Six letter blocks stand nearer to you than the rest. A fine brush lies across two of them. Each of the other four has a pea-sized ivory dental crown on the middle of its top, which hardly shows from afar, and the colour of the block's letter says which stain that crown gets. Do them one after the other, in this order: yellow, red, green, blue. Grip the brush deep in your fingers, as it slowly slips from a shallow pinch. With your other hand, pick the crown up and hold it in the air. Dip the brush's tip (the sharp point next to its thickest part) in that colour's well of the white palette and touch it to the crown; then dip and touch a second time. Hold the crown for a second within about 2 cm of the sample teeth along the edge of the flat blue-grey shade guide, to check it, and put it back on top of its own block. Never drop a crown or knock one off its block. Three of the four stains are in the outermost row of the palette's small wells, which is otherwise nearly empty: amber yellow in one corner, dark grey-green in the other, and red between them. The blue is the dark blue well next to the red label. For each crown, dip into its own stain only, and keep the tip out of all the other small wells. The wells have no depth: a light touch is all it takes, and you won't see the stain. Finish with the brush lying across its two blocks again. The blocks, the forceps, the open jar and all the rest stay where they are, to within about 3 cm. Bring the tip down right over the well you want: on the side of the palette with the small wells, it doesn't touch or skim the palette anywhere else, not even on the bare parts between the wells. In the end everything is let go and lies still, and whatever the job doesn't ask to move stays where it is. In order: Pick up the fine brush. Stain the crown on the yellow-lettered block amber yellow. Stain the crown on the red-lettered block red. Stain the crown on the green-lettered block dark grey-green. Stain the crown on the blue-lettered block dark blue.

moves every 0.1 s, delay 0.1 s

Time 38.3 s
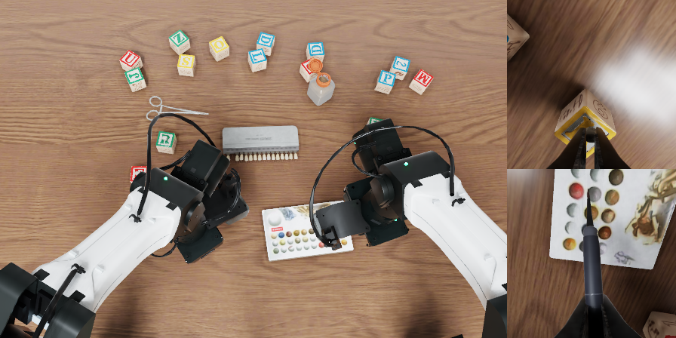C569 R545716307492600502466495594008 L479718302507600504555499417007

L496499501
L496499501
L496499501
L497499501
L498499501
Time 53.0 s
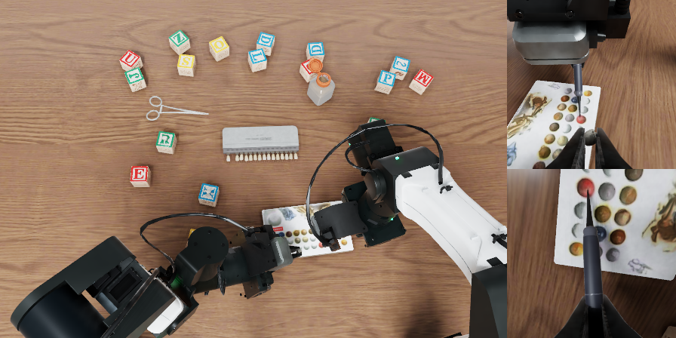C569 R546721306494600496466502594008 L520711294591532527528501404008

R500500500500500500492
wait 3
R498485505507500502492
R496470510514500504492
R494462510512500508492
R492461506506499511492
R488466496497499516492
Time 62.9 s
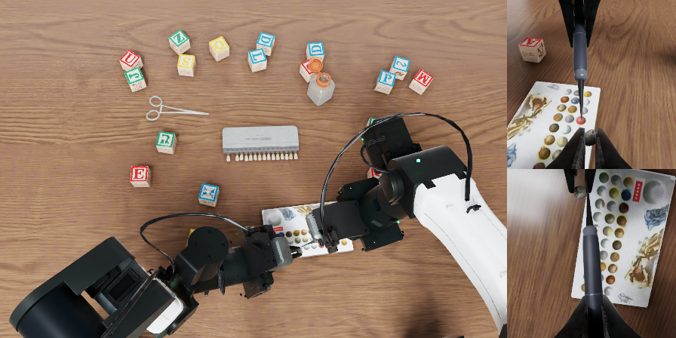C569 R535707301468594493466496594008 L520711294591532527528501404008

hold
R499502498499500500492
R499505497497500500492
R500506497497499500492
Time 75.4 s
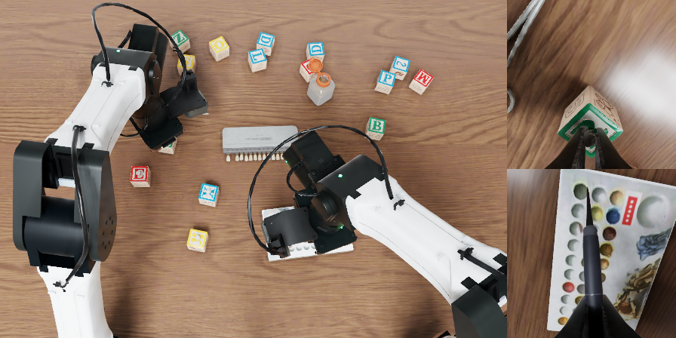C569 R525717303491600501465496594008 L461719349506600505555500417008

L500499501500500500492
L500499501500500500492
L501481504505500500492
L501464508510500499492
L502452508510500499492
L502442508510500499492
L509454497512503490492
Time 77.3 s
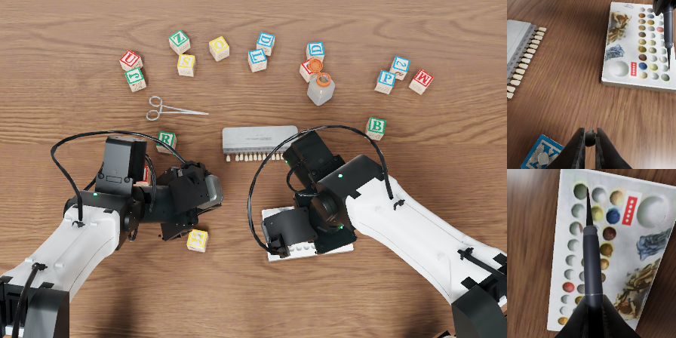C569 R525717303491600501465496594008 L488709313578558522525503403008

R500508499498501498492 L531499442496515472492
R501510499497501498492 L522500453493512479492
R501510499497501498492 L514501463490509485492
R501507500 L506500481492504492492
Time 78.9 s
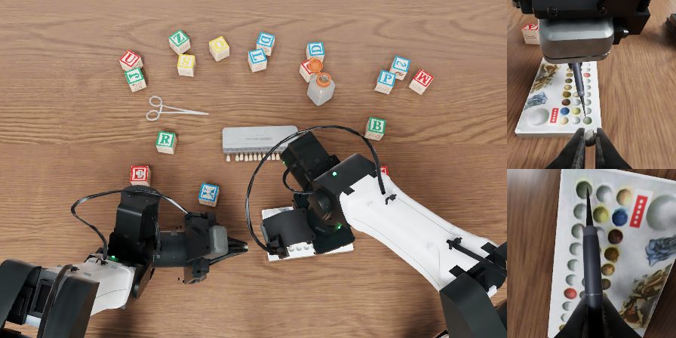C569 R525720303493600498466499594008 L498710296594532510511498401008

L500497501
L500498501
hold
hold
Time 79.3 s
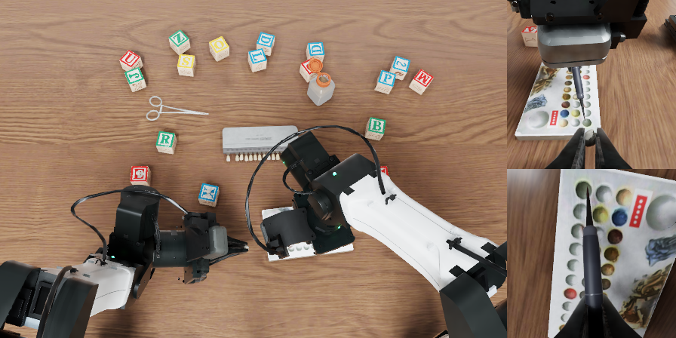C569 R525720303493600498466499594008 L498709296595531510511499401008

hold
R501502498499500499492
R502505497
R503506496498500498492
R503507496497500498492
R504508495497500497492
R505508494497500497492
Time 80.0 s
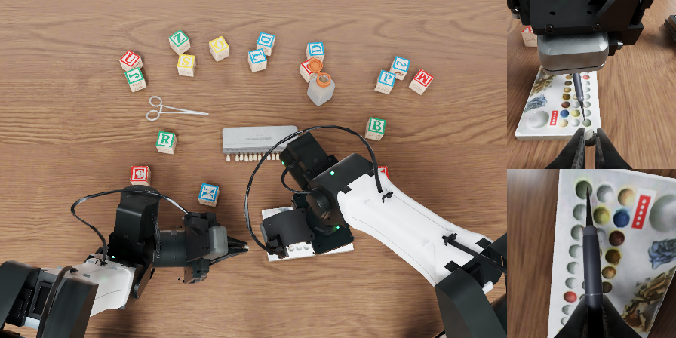C569 R525721303494600497466501594008 L498709296595531510511499401008

R500500500500500500492
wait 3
R497485504505500503492
R495470507511500507492
R491460509509500511492
R489457508504499513492
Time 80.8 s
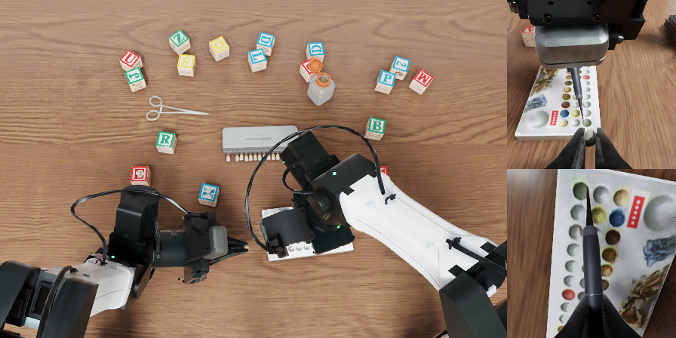C569 R525720303493600498466499594008 L498709296595531510511499401008

R485458501497498515492
R482457497494498518492
R476456494494497521492
R471455494495496522492
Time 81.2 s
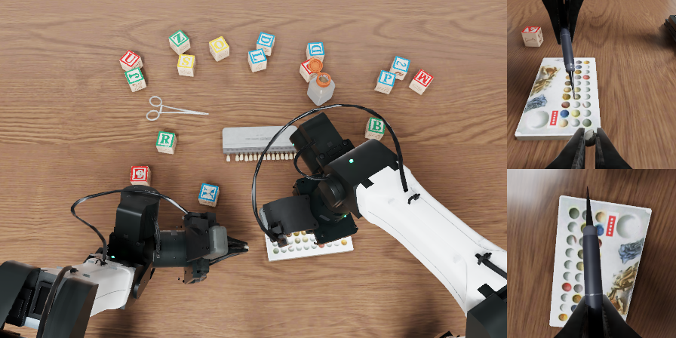C569 R521707304479598496468497595008 L498709296595531510511499401008

R473474492500497516492
R476492492504497510492
R487507491501499503492
R496517487494499498492
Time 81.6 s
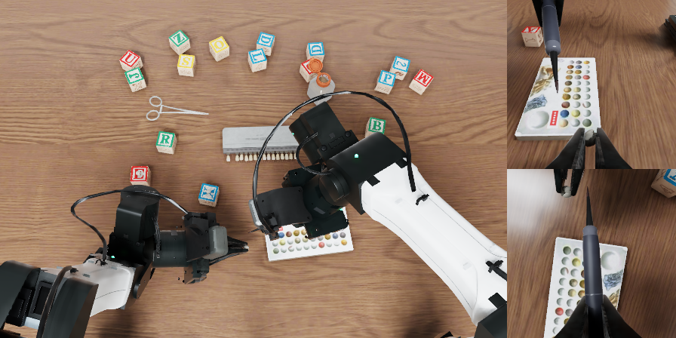C569 R513701305465594496467492594008 L498709296595531510511499401008

R500512491494500498492
R500509493496500499492
R499504494
R499502494
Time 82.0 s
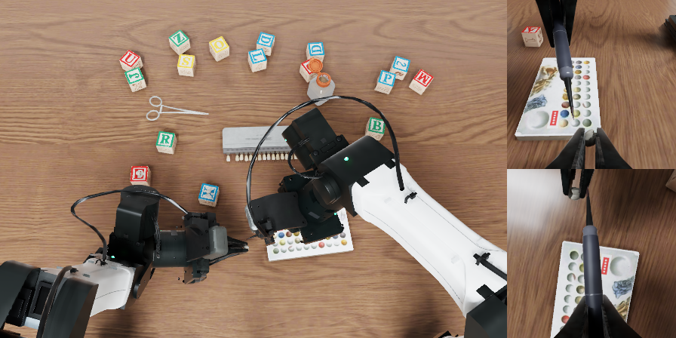C569 R513705303467594492467496594008 L498709296595531510511499401008

R499502494
R499502493
R499501495
R499500497
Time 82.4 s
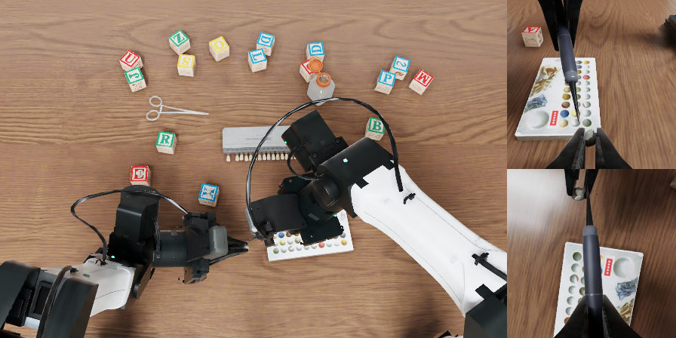C569 R513705302467594491467497594008 L498709296595531510511499401008

hold
hold
hold
hold
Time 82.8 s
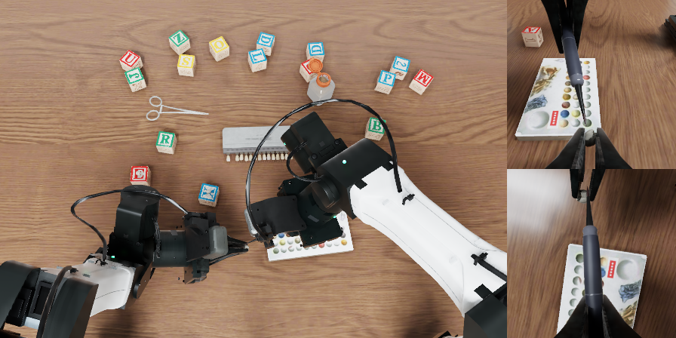C569 R512706301467594490467498594008 L498709296595531510511499401008

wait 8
R501501499499500499492
R502505498
R502508497497500498492
R502507497497500498492
R502508498497500497492
R502511498496500497492
R502512498496500497492
R503514498495500496492
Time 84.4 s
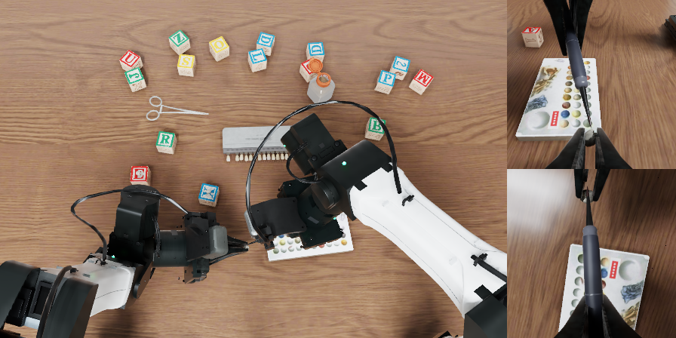C569 R513706301467594490467498594008 L498709296595531510511499401008

R503516498494500496492
R503516498494500495492
R503516498494500496492
R503514498495500496492
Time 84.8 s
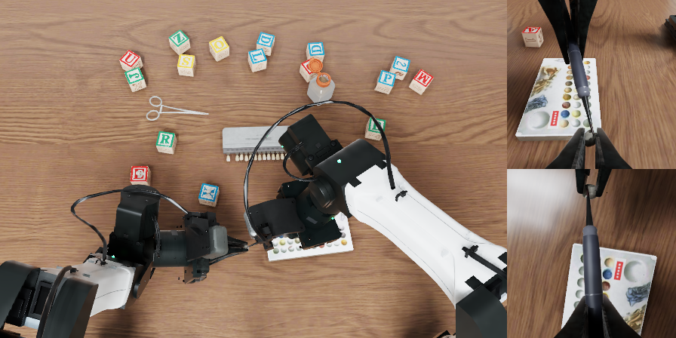C569 R513708300469594487467502594008 L498709296595531510511499401008

R500500500500500500492
R500500500
hold
hold
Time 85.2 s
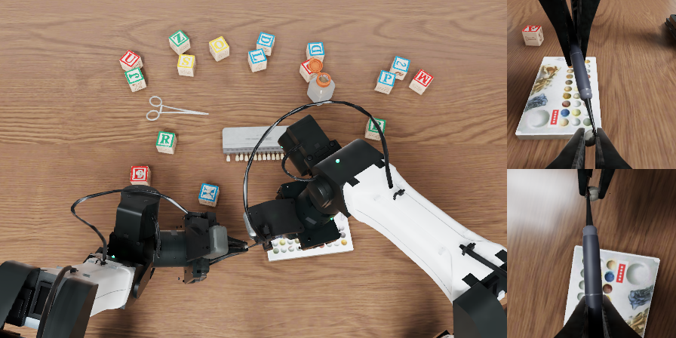C569 R512709300468594486467503594008 L498709296594531510511498401008

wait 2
R500487501504500503492
R499473503509500506492
R507475501506500506492
R517486497499499504492
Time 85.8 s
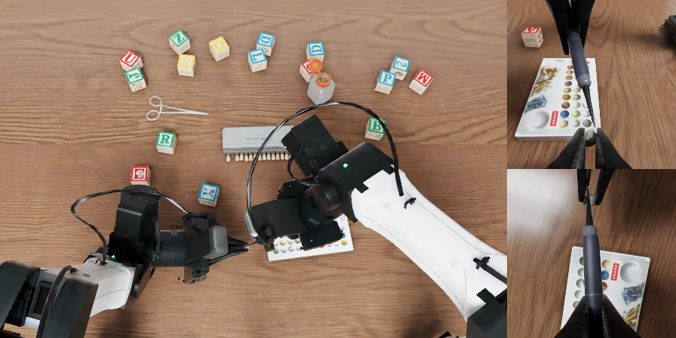C569 R512706300466594490467498594008 L498709296595531510510499401008

R528507505501500495492
R533518517508500487492
R529532515509500478492
R526543512507500472492
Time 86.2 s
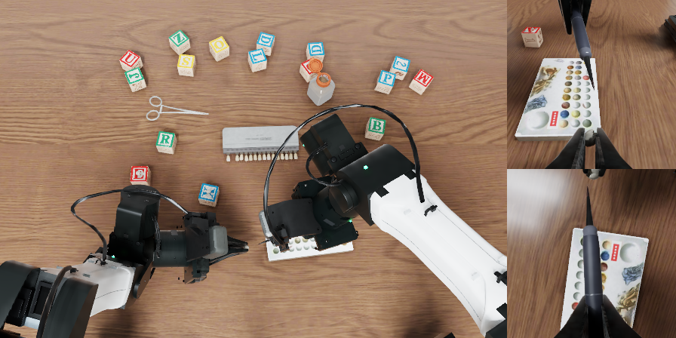C569 R517704300466594494468495595008 L498709296595531510510499401008

R521542507503501476492
R517537504501502482492
R514521504501502489492
R509513503500502493492
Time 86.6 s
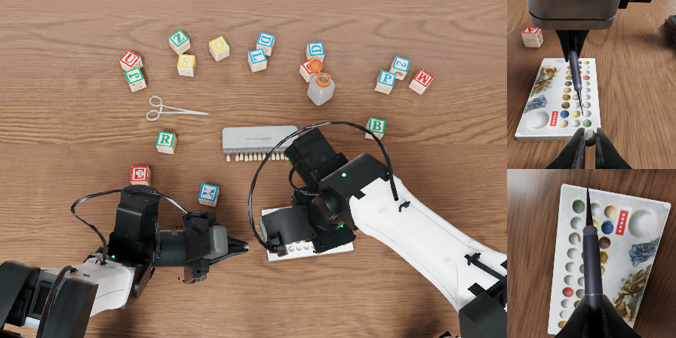C569 R523714303486599500466495594008 L498709296595531510510499401008

R507510502499501495492
R505509501498501496492
R505509500498500496492
R505509500498500496492
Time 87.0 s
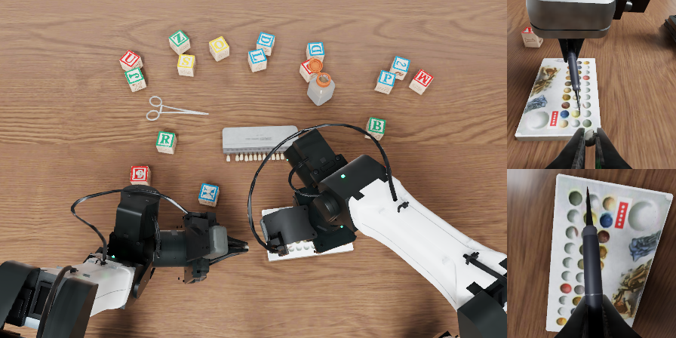C569 R524716304489599502467494594008 L498709296595531510510499401008

R504507501499500497492
R503504501
R501502501
R501501500
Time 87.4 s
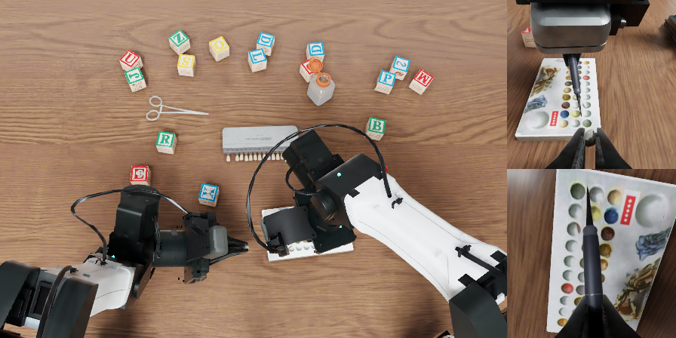C569 R525717304491600501467496594008 L498709296595531510510499401008

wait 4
R501503499499500499492
R501506498497500499492
R502507498497500498492
R501506498497500499492
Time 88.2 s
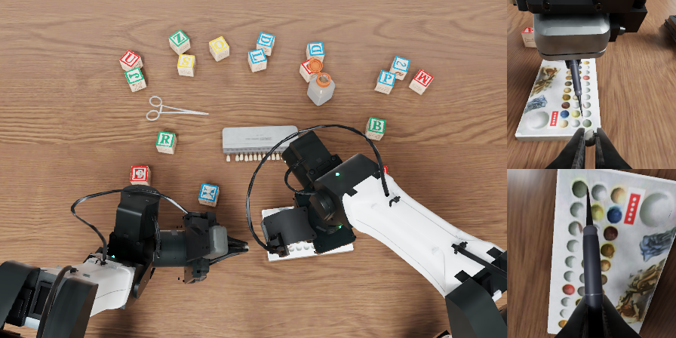C569 R525719303493600499467498594008 L498709296595531510510499401008

R501503499
hold
hold
hold
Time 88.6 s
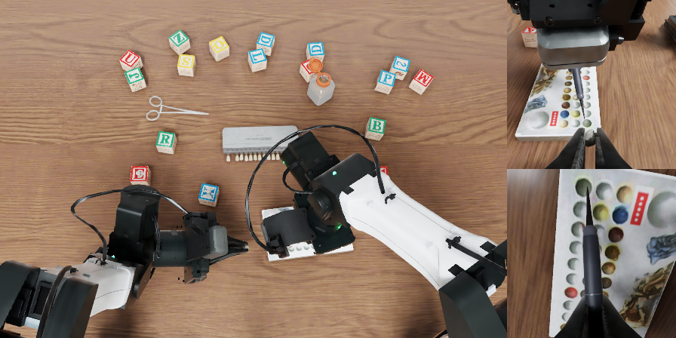C569 R525720303494600498467500594008 L498709296595531510510499401008

R500502499499500499492
R500505498498500499492
R501506498
R501505498498500499492
R502506498497500498492
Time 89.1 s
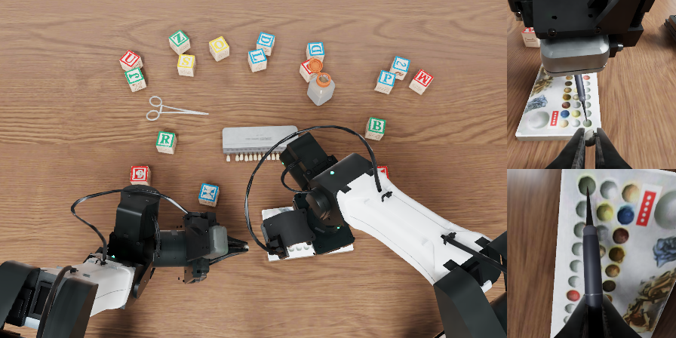C569 R526721303495600496467502594008 L498709296595531510511499401008

R503508497497500497492
R500500500500500500492
R500500500
hold
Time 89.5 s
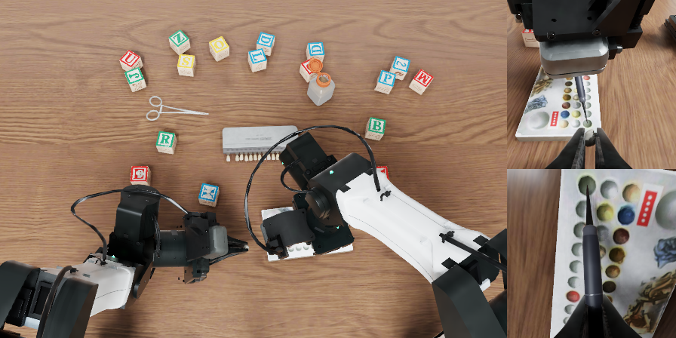C569 R526722303495600496467502594008 L498709296595531510511499401008

hold
R498485504505500503492
R495470507510500507492
R491460508508500511492
R489456508504499513492
R483457504498498516492
R477453503496498520492
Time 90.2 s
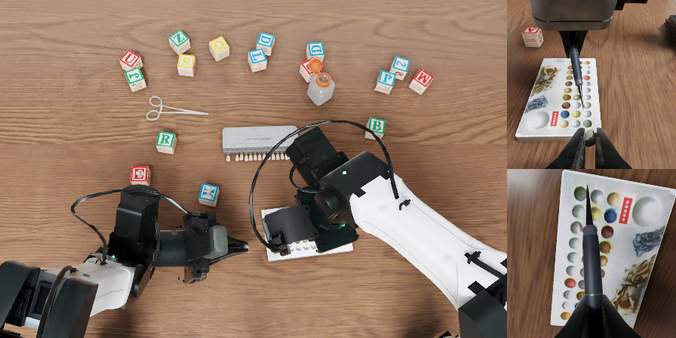C569 R524713303488599499467497594008 L498709296595531510511499401008

R471451500496497523492
R467451498496497525492
R469470496500498519492
R472488495504499512492
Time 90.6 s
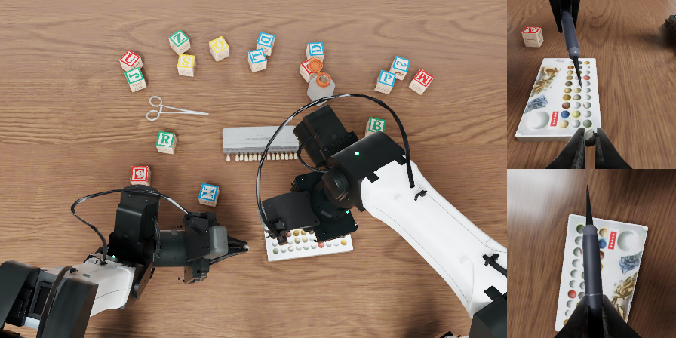C569 R518703303472596492467498594008 L498709296595531510511499401008

R482502495502500505492
R492511490495501500492
R496507495495502499492
R496505497497501500492
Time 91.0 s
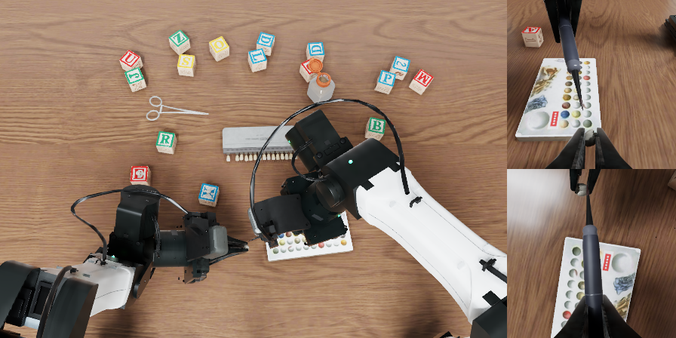C569 R514705302468594492466496594008 L498709296595531510511499401008

R496500497
R496498497
R496498497
R496498497
R496498498
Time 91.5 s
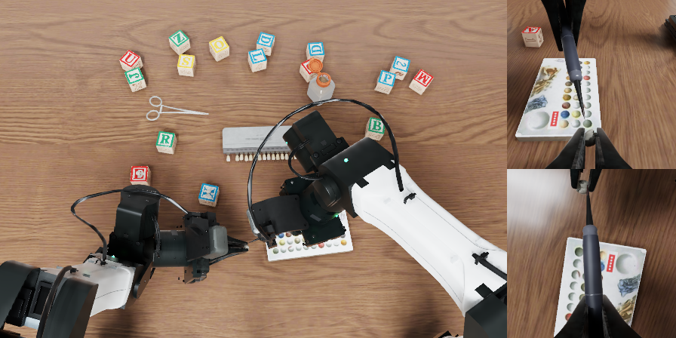C569 R514706302469595491466498594008 L498709296595531510511499401008

R497498499
R498498499
R499498500
hold
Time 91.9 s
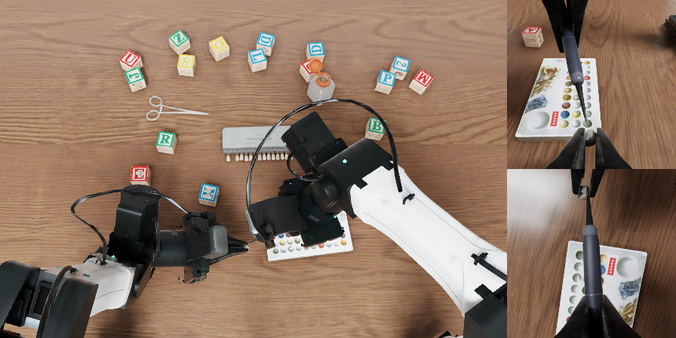C569 R513706301468594491467498594008 L498709296595531510511499401008

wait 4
R501502499499500500492
R501504499498500499492
R501507498
R502507498
R502510498497500498492
R502512498496500497492
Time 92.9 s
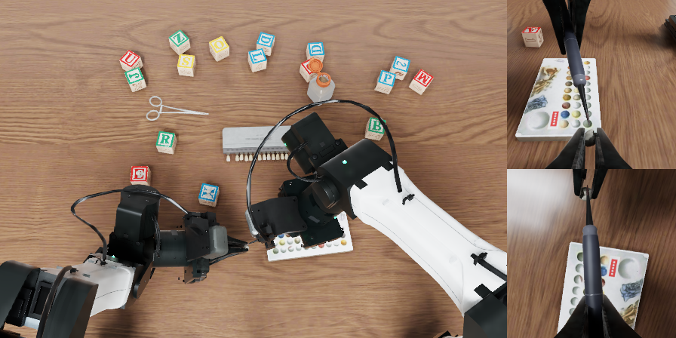C569 R513706301467594490467498594008 L498709296595531510511499401008

R502512498496500497492
R500500500500500500492
R500500500500500500492
hold
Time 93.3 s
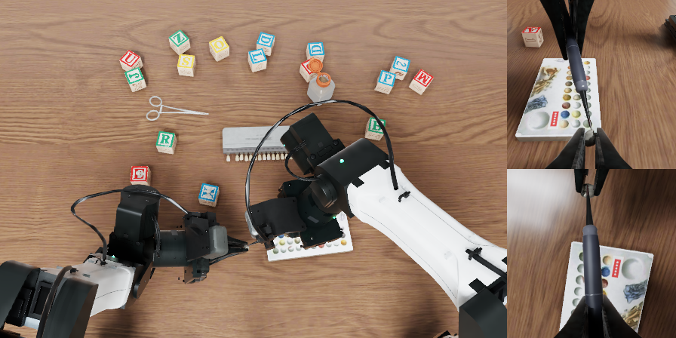C569 R513707301468594489467500594008 L498709296595531510511499401008

hold
R501502500500500499492
R502505500499500498492
R502507500498500498492
R502510500498500497492
R503512499497500497492
R503514499496500496492
R503514498496500496492
R503514498496500496492
R500500500500500500492
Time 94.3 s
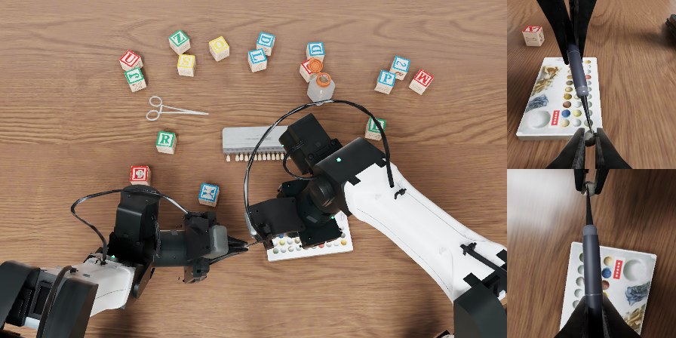C569 R513709301469594487467502594008 L498709296594531510511499401008

R500500500
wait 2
R499486501505500503492
R498473503509500506492
R508474500506500506492 L502489510504499501492
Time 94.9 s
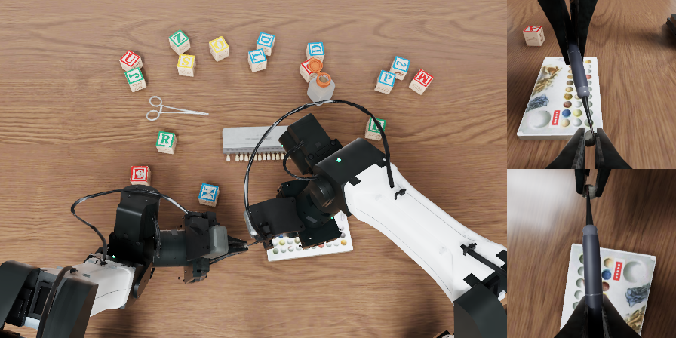C569 R512707301467594489467500594008 L498709296594531510511499401008

R517484497500500505492 L504479521508498503492
R533512505498499492492 L503481535507493509492
R544532515499499482492 L501491543503489515492
R534532533508499477492 L498512547494485523492
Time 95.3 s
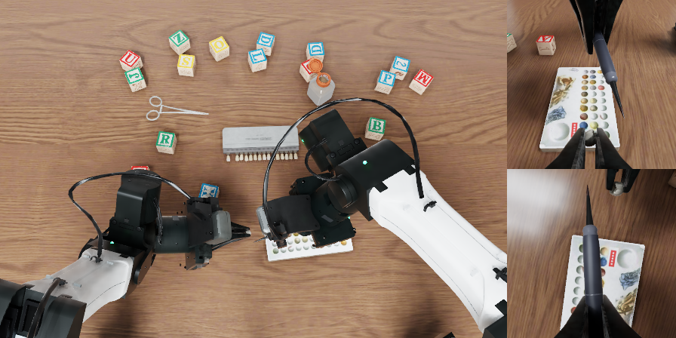C569 R517703302465594492468496595008 L499704302593535513513501401008

R524528545514500475492 L497526552488482527492
R519526532511499480492 L496528556489480530492
R520528514505499484492 L494526557490479531492
R516521503501499489492 L493520559493479531492
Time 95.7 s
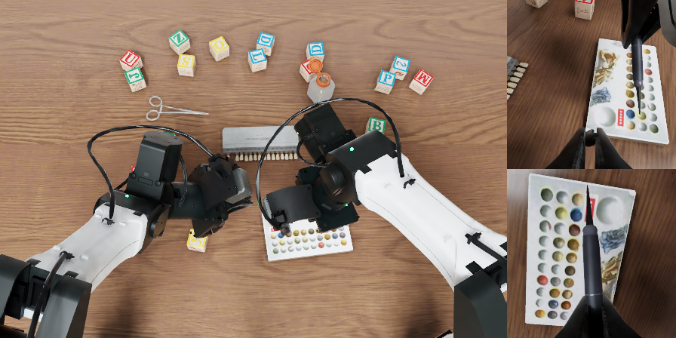C569 R524713311484599501468494595008 L499707317579559519528493404008

R512516498499499492492 L492518561494479531492
R507509500500499495492 L490521555494479530492
R505508501500499496492 L490522550494480528492
R506507500499499496492 L491524541498484521492
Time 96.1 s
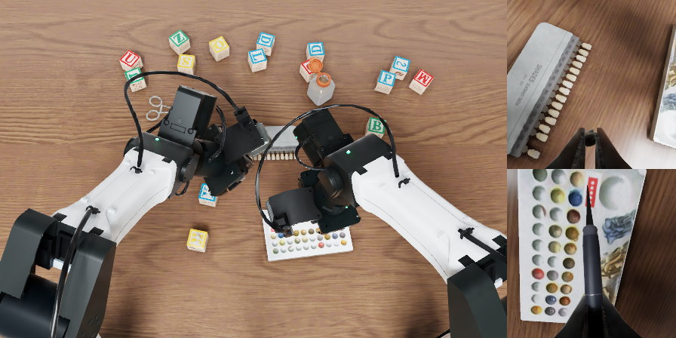C569 R526715311488599501468495595008 L500710332558578524543495410008

R505507500499499496492 L494524535501488514492
R504506500499499497492 L491534513499492511492
R503504500 L490541497496495509492
R502502500 L491535491495496507492
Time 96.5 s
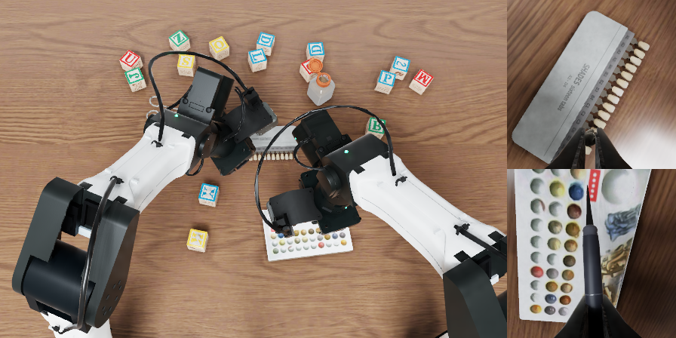C569 R527717311491600501468496595008 L499715344543585530554502416008

L491530487493497507492
L492524489494498506492
L493521491495498505492
L494521491495498505492
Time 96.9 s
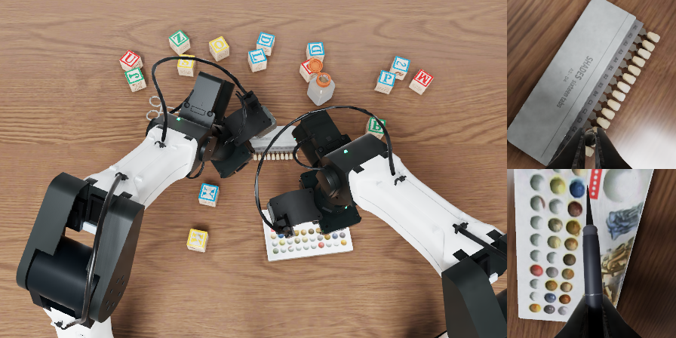C569 R527717311492600501467497594008 L498718344541586530555502417008

L494521490495498505492
L494518491496499505492
L496511494498499503492
L498504498
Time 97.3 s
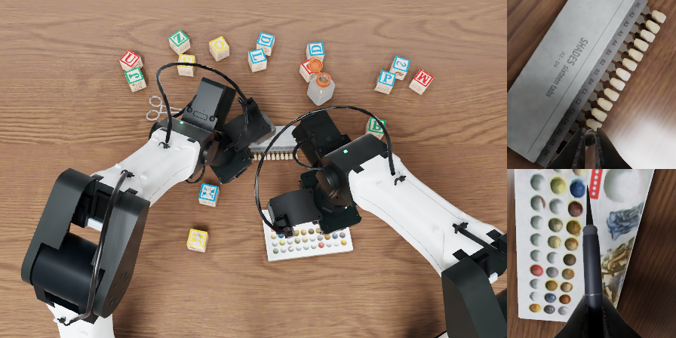C569 R527717311492600501467497594008 L497722342538589527556501417008

L499501499
hold
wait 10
L498475507503501497492
L496451513506502494492
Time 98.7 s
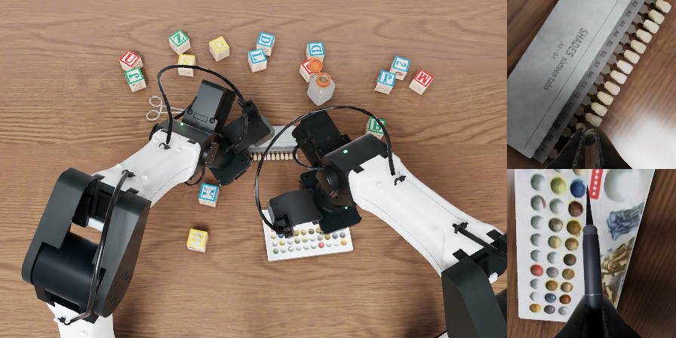C569 R527717311492600501467497594008 L496723341537589526556501417008

L480442518506501499492
L467434529509500502492
L450458531502500510492
L438487526494502516492
